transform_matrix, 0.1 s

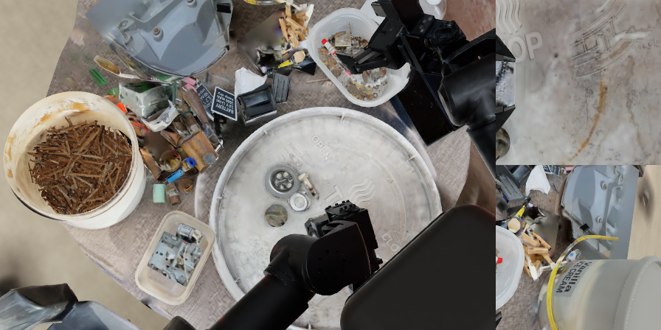R 449 -340 167, 76 21 -62, 26 -97 -1, 107. L 228 -105 48, 29 -9 -95, 33 94 1, 41. Camera 187 114 1202, 18 -15 -97, -64 -77 0
right matrix: 0.599 0.257 0.759 0.449 0.150 -0.966 0.208 -0.340 0.787 -0.011 -0.617 0.167; gripper: 0.107
left matrix: -0.898 0.334 0.287 0.228 0.323 0.942 -0.089 -0.105 -0.300 0.013 -0.954 0.048; gripper: 0.041

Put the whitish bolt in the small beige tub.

left matrix: -0.848 0.479 0.227 0.259 0.478 0.876 -0.062 -0.036 -0.228 0.056 -0.972 0.062; gripper: 0.026
